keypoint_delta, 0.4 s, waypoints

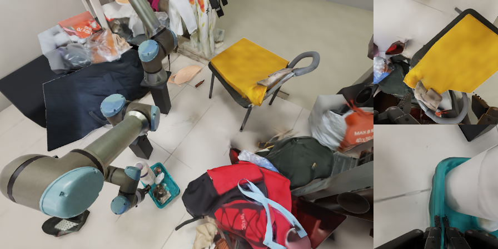R -293 1072 189, 10 93 34, 75 -30 59, 5. L 139 383 797, 46 88 -13, 30 -1 95, 88. Camera 1157, -4 86 52, 100 5 0

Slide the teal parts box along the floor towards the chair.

R515501512500498505491500500
